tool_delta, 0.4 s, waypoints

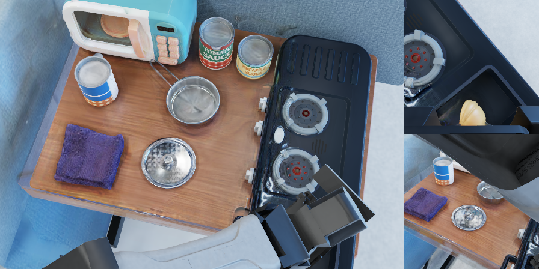R 137 807 147, 34 89 29, 64 1 -77, 30. Camera 859, 0 92 39, 100 0 0

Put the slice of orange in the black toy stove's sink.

R508503505500505501470
